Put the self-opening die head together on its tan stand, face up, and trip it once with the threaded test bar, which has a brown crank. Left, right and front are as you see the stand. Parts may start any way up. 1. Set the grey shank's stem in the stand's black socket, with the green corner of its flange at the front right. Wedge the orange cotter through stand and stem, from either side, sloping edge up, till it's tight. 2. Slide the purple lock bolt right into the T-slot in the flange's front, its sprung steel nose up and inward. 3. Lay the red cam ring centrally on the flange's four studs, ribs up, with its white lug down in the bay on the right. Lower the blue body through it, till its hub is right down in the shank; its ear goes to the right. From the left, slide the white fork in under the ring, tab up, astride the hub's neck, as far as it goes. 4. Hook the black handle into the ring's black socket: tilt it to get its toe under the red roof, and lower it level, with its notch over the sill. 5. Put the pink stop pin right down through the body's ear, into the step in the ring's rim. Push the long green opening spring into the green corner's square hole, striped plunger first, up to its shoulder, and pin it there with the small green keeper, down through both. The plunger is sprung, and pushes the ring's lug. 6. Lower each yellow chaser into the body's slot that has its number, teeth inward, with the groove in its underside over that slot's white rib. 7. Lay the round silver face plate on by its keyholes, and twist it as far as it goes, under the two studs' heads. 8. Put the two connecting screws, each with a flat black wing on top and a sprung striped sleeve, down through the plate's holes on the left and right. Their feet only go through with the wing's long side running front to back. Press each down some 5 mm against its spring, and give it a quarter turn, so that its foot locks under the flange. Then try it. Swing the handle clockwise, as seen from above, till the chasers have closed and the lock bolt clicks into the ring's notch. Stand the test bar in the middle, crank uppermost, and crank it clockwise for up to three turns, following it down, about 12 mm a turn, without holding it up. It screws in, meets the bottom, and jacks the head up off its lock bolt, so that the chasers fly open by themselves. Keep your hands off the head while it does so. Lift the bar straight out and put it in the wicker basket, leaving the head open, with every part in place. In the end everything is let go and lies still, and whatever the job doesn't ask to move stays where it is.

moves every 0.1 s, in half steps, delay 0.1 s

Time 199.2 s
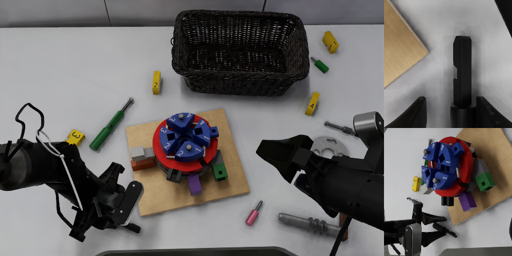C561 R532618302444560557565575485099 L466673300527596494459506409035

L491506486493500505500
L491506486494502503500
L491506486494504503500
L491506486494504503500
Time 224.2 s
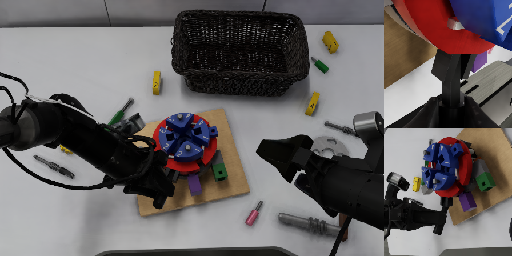C561 R532618302444560557565575485099 L491654304567572479573432502017

L500504497
L500504497
L500504497
L501504499
L501504499
hold
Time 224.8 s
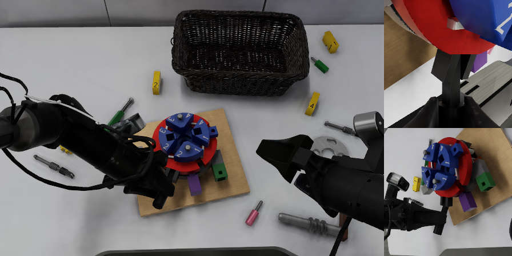C561 R532618302444560557565575485099 L491654304567572479573432501017

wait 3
L499504499508500500490
L497506500514500499490
L499508501520502496490
L500508503521502495490
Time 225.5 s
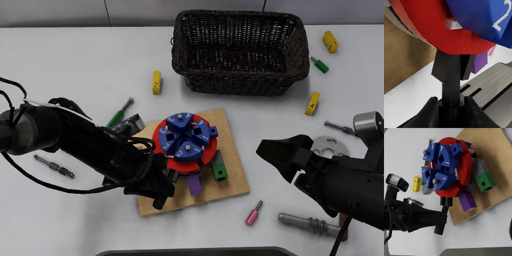C561 R532618302444560557565575485099 L491655304567572484573431496017

L500510500522504493490
L500510500522502493490
L500510500521502495490
L501508501521500495490
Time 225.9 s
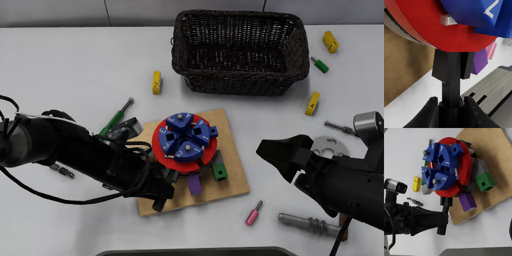C561 R532618302444560557565575485099 L491656304571570492569429486017

L500508503520500496490
L500508503518500495490
L499506501517500496490
L499506501514500496490
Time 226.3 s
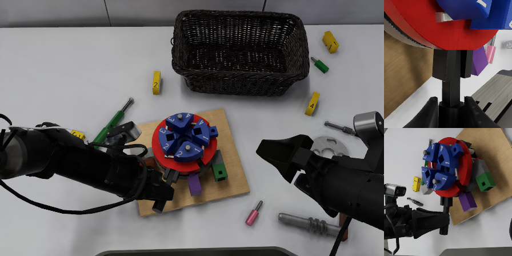C561 R532618302444560557565575485099 L491656304573569498567429480017

L500504503510498498490
hold
hold
hold
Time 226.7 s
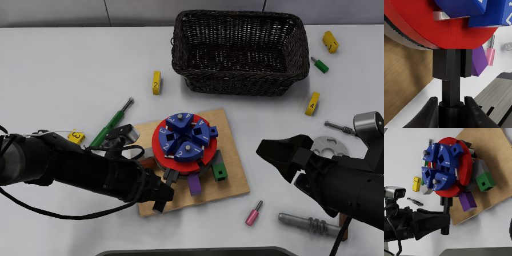C561 R532618302444560557565575485099 L491657304573568501566429477017

hold
hold
R503484497507496498460 L499502501500500500527
R505468494514492496460 L499502501500500500527
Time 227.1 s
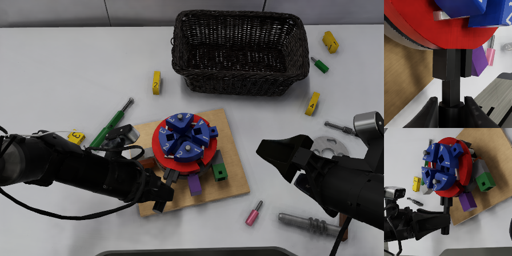C561 R532617302444560557565575486085 L490657304573568501567429477021

R511444488526486492474 L493492502500500500522
R516432482533480490494 L492468503
R520428478539478484500 L480452501503504494500
R520428475540476482500 L472438499505506494500
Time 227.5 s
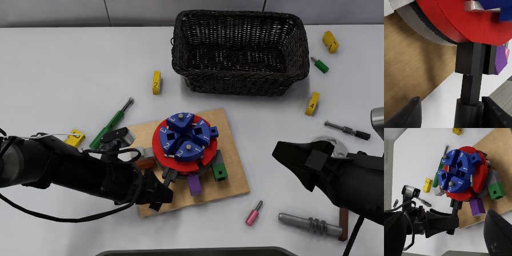C561 R534605300439549562568573508060 L485658305569572503571432481043

R519444476537476477500 L475442486514518499500
R516456479535476473500 L480452474523528507500
R509476487531476466500 L489464471529534513500
R507488490529476465500 L492470474532536515500
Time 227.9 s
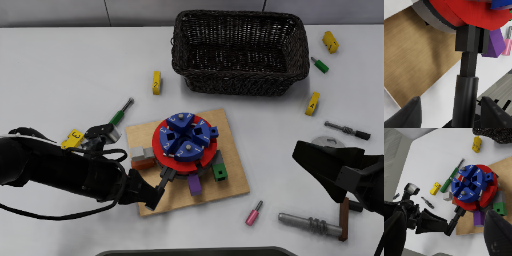C561 R536597297437544564573562529060 L480654302565576502573439469043

R500500494526476462500 L493472481538536515500
R497508497523474459500 L494472486540536515500
R493514499521474459500 L497470492540534515500
R489524503519474455500 L497468494542534513500
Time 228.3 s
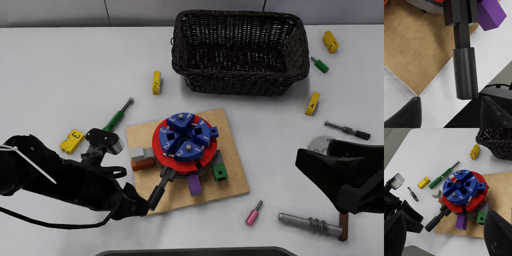C561 R536596296438548562578538550060 L477653299556583507571457443043

R486530504515474457500 L499464499542534513500
R486532504515474457500 L497464500543534512500
R488530505515472457500 L499460504543532512500
R486530504515472457500 L500458506543532509500
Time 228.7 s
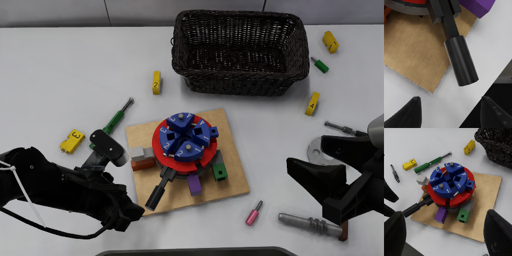C561 R534599297440554559577518562060 L475651298550585515563475427043

R486530504515472457500 L502454507544532508500
R487532502515472460500 L505450507544530508500
R489532503516470458500 L506446508546532506500
R490532505516468458500 L508444510547530505500
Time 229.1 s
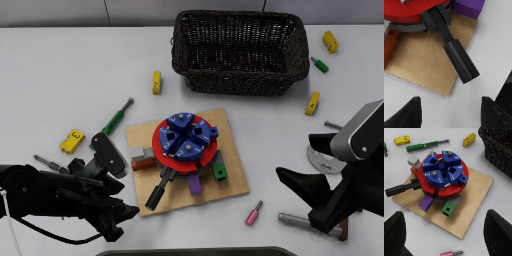C561 R532603298444561555568496574060 L475647299548584526551497414043

R490530502513468458500 L510442509547530505500
R490530502513468458500 L512438508548530503500
R490530502512468460500 L515434508547530502500
R490532502512468460500 L514432505547528502500
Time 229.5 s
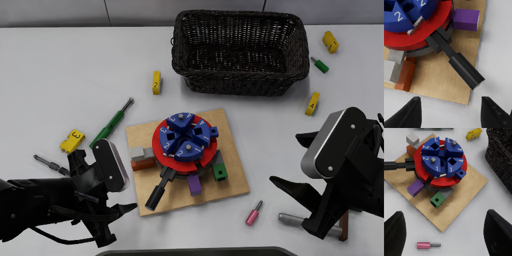C561 R531607298448568552550476583060 L475641301550577538538520410043

R492532500512466460500 L517428502547528499500
R492530500511466461500 L517426502550530499500
R492530500511466461500 L517426499547528496500
R492530500512466463500 L520424496547528496500
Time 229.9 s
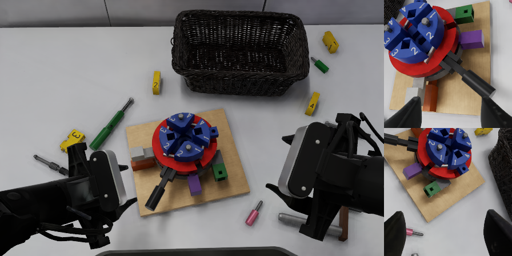C561 R529611299453575547525460588060 L477632301557566549523544413043

R493530499511464461500 L518428492541524496500
R494530500511464461500 L515432492537522495500
R494534500508464461500 L512442492531516496500
R494536500507464463500 L510448492525514493500
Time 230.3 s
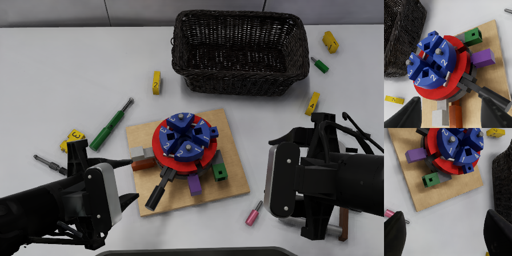C561 R528614299458579545502452588060 L479625300563557552514558420043

R493540499505464462500 L508458494517508493500
R493544499505464462500 L506466497510504495500
R494550497502464462500 L504472498504502496500
R494554497501464460500 L503474500
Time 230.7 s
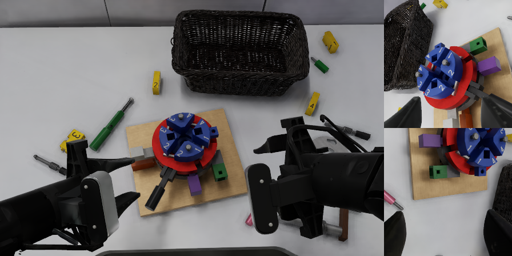C561 R526622300467586539471452583060 L480624300565554554511563423043

R494562497498464460500 L503474500
R496568496496464459500 L503474500
R498576493492466458500 L503474500
R502584491489466458500 L503476500
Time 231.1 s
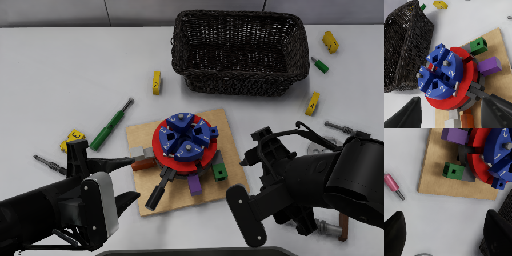C561 R524630300476591534449459576060 L480623300565554554511563423043

R505590488488468457500 L501478499
R511594485485468457500 L500480500
R512570487488480468500 L500480500
R515566486489482471500 L501482501
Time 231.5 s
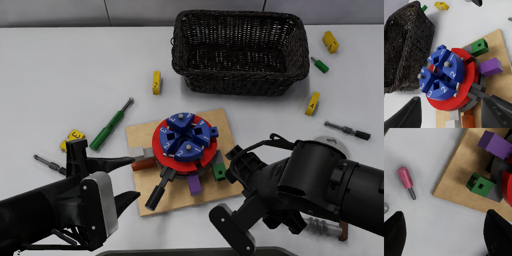C561 R524642299490596525430475567060 L480623300565553554511564424043

R516562485489482474500 L503482500
R516562485489482474500 L503482500
R516556485489482476500 L500482500
R515546486491486481500 L500482500
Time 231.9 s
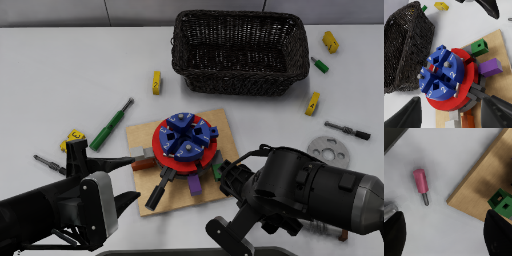C561 R525649298499598521423486562060 L480623300566553554511563423043

R515540486493488483500 L501482501
R514536488494490486500 L503482500
R512530489495492488500 L501482501
R512528489494494489500 L501482501
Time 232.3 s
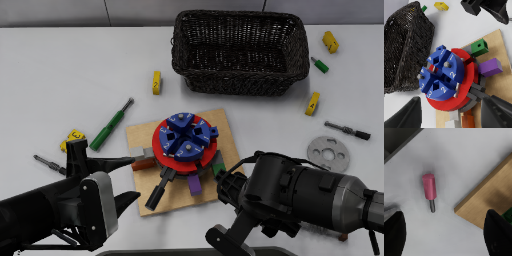C561 R525653297503598518419492558060 L480623300566553554511563423043

R515526489492494488500 L500480500
R515528489494492486500 L501482499
R515528489494494486500 L503482500
R515522489494496489500 L501482501
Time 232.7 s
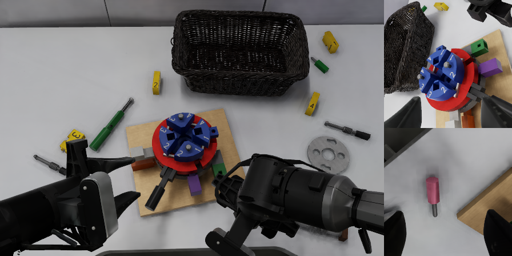C561 R526656296506598517417496555060 L480623300566553554511563423043

R514516491495498493500 L501482501
R514514491495498493500 L501482501
R514514491495500493500 L501482501
R512512492497500494500 L500482500
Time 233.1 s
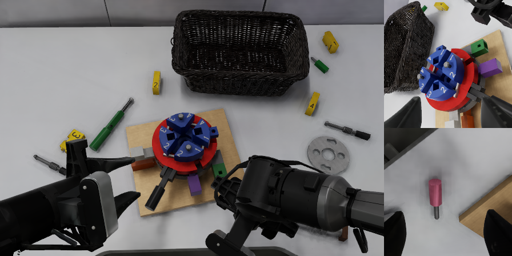C561 R526657296507598517416497554060 L480623300566553554511563423043

R512512492497500494500 L501482501
R511512491497500494500 L501482501
R512512492497500494500 L500482500
R512512492497500494500 L501482501
R512512492497500494500 L501482501
R511512491497500494500 L501482501
R511510491497500494500 L501482501
R508508494 L500482500
R507508495 L500484500
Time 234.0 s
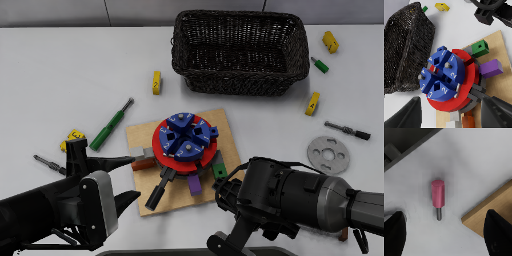C561 R527657296507598516416497554060 L480622300566553554512563424043

R508508494 L500490500
R508508494 L500494500
R507508495 L500494500
R507508495 L500494500
R507508495 L500494500
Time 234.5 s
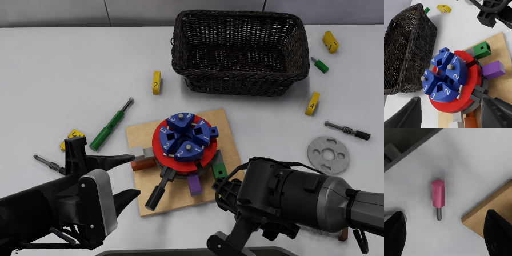C561 R527657296507598516416497554060 L480621300566552554512564424043

R507508495 L500494497
R507508495 L500496497
R507506495 L500496500
R506504497 L500496500
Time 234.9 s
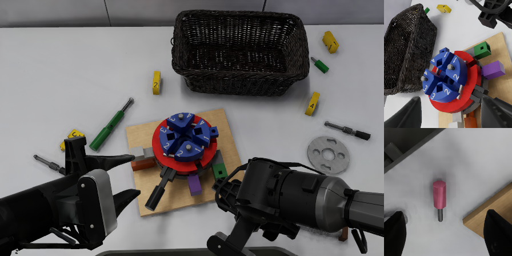C561 R527658295508598516416499554060 L480621300566552554512564424043

R504502498 L500496500
L500494500
L500496500
L501496499
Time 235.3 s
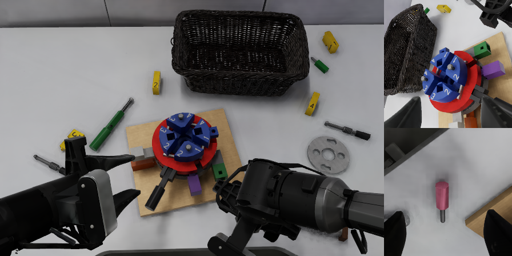C561 R527658295509598515416499554060 L480621300566552554511564424043

L501494499
R503522500500504500471 L500496500
R504542501500504500471 L500496500
R504540501500504500483 L500496500
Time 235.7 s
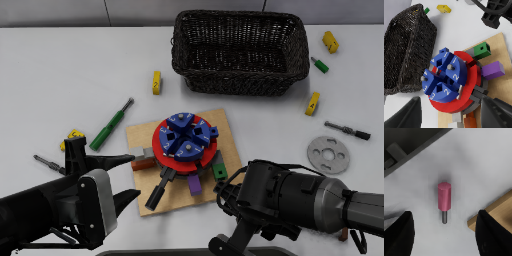C561 R528662295510598515416500554032 L480621300566552554512563424043

R502536504 L500494500
R500532506 L500496500
R502532507 L500496500
R502526507 L500496500
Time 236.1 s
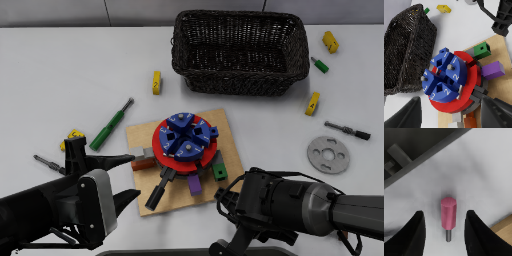C561 R529667295510598515416501554031 L480621300566552554512563424043

R502522507 L500494500
R500518506 L500494500
R500518506 L500496500
R500512506
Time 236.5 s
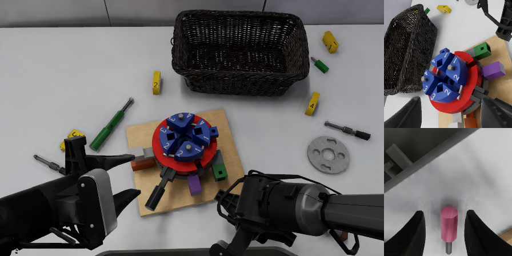C561 R529670295510598515416500554031 L481621300566552554512564424043

R502514507
R503514506
R502514504
R502508504
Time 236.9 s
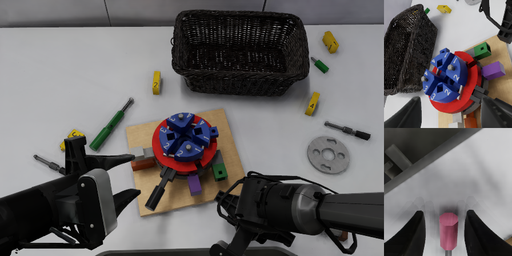C561 R529673295510598515416500554031 L481621300566552554512563424043

R502504504
R500500503
hold
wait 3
R500500503500504500469
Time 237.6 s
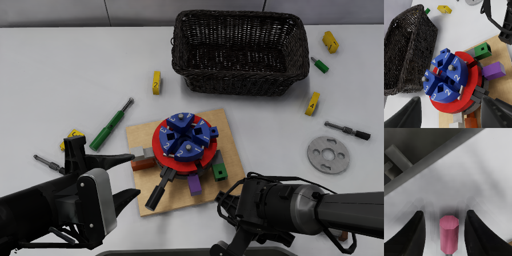C561 R529673296510598515416500554031 L480620300566552554512564424043

R500500503500502500469
R500500503500502500483
R500500503500502500487
R499500501500500500487
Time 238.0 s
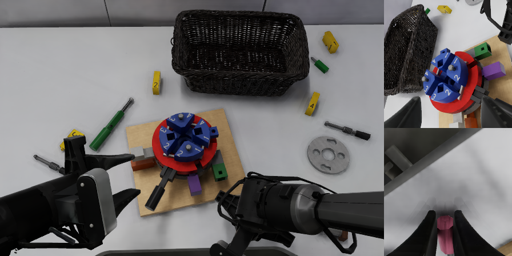C561 R529673296510598515416500555013 L480620300566552554512564424043

R499500501500500500487
R499488501
R501474501
R497450506501502501490
R493428510504504504490
R480426525511512518490
R472434540516520528490
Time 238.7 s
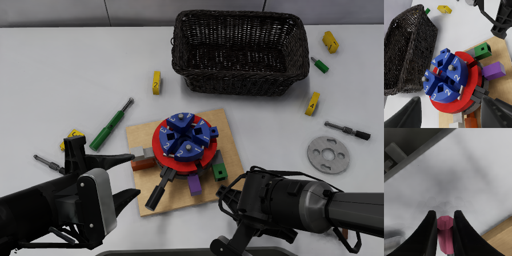C561 R529665297508598517417497556013 L480620300566552554512564424043

R467444548520526534490
R465448554520528537490
R462452557523528540490
R462452560522528541490
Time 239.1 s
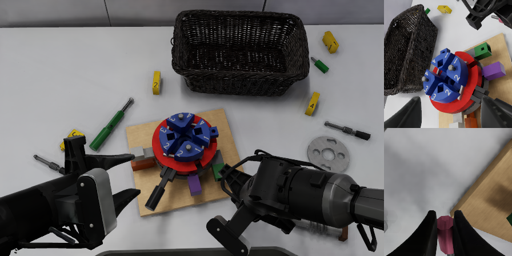C561 R525659304496597526429479567013 L480620300566552554512563424043

R463454561522528541490
R468456560519528542490
R469456558518528543490
R470458557518528543490
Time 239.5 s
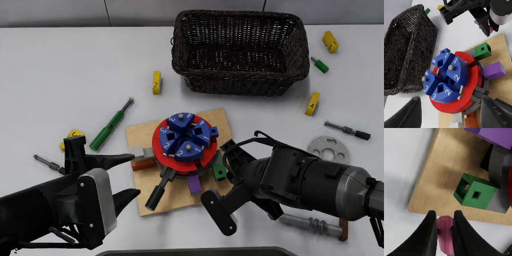C561 R521654313481591537447459574013 L480620300566552554512563424043

R473458554515526543490
R476458551514526545490
R477456549511524545490
R477456546511524548490
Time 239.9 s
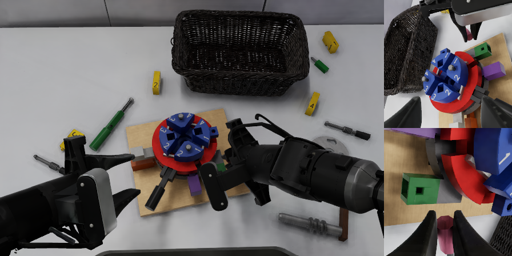C561 R517649322467582547472444578013 L480620300566552554512563424043

R478454545509522546490
R478452542508522548490
R481448539507520549490
R481446536505518551490
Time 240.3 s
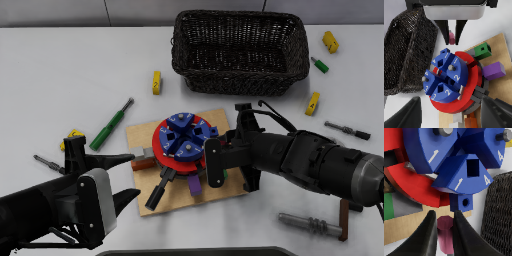C561 R514645328457573554493438578013 L480620300566552554512563424043

R483444533504516552490
R485440532503516554490
R486438528500514554490
R484438523500510554490
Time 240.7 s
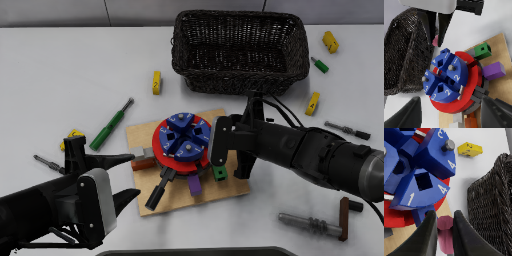C561 R512639334444558559520440577013 L480620300566552554512563424043

R487438518498508552490
R489436515497508554490
R491440510494506554490
R492440506494502554490
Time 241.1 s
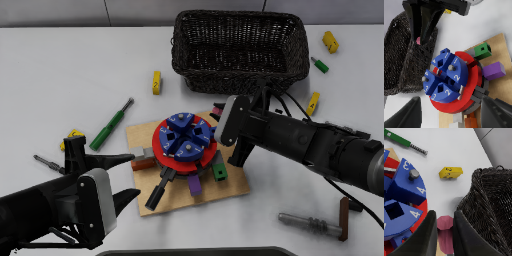C561 R511633336435546561537449578013 L480620300566552554512563424043

R493444502493500553490
R493450499488498552490
R494460495486496549490
R495470493481494548490
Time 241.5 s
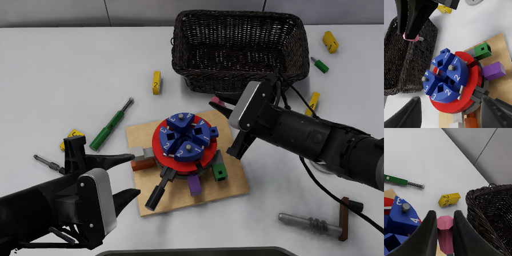C561 R510626336425531559550467580013 L480620300566552554512563424043

R497486489478494542490
R496496486476492538490
R496504486479492532490
R498506487483494528490
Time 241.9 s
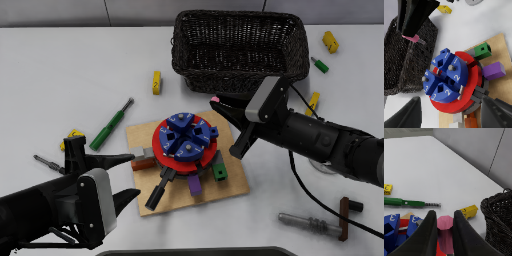C561 R510627334418522553552491585013 L480620300566552554512563424043

R498510493490496520490
R498510496495498514490
R500508500499498510490
R501506501499500507490
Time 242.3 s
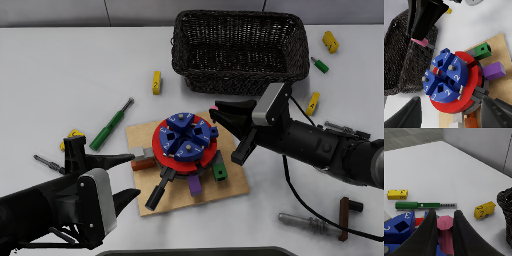C561 R510631333416520550551499586013 L480620300566552554512563424043

R502506504
R500506503
R502506504504502504490
R502500504506502503490
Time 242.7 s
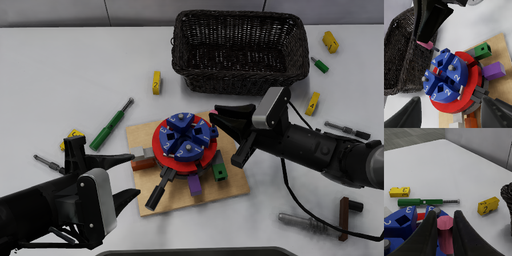C561 R510633333415520549550500586013 L480620300566552554512563424043

R502494504506502503490
R502490504
R500490503
R500490503
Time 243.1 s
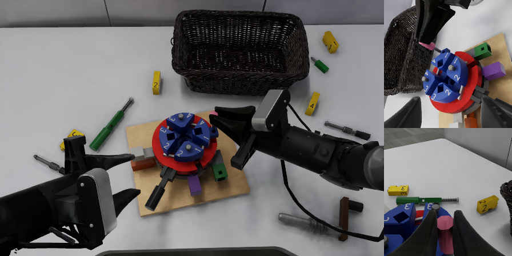C561 R510634333415519550551499586013 L480620300566552554512563424043

R500490503
R499490504
R499490504
R500492503
R500492503
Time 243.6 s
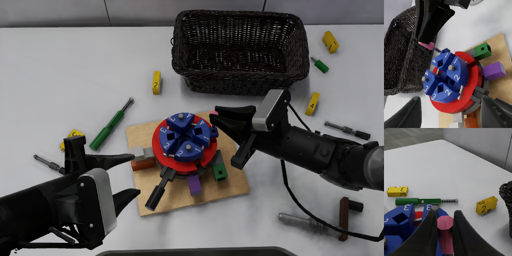C561 R510634333416519550551499586013 L480620300566552554512563424043

R500492503
R500492503
R500492503
R500492503
R500494503
R500494503
R500496503
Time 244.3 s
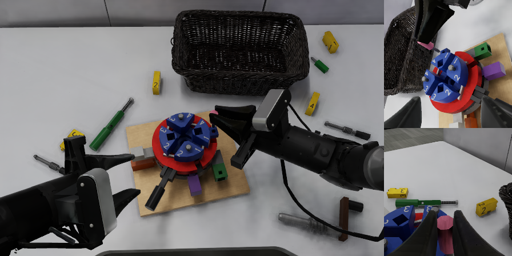C561 R510633333415518550551499586013 L480620300566552554512563424043

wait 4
R501500501
R503502500500504503490
R503504497
R504508496499504501490
R503510494
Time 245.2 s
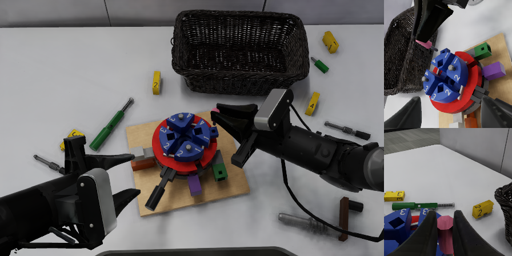C561 R511633334417516553553499585013 L480620300566552554512563424043

R500508494
R498506496
R498506496
R498506496
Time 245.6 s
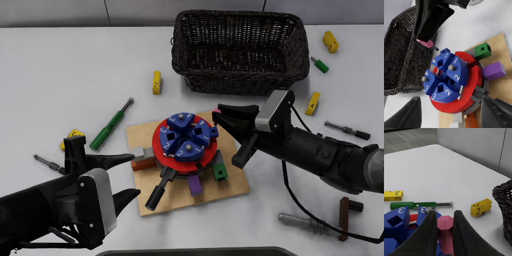C561 R511634334417517553554499584013 L480620300566552554512563424043

R498506496
R498504496
R497504494
R498504496
R498504496
R498504496
R498504496
R498504496
R498504496
R498502496
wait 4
R497504497
R497508494499500499490
R497512494
R497516497
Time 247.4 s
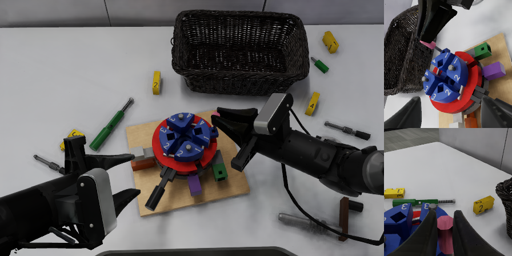C561 R511635332417517553553500585013 L480620300566552554512563424043

R500516500
R500516500
R501512501
R501508501
